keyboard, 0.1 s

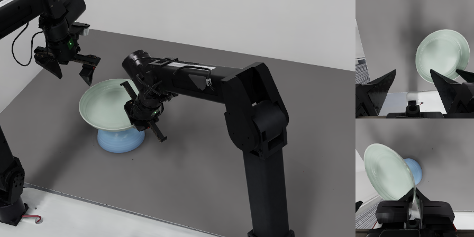R -108 689 739, -32 88 35, 55 48 -69, 4. L -267 614 834, 7 98 18, 93 0 -36, 84. Camera 803, 0 67 74, 100 0 0

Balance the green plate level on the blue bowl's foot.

R> x4
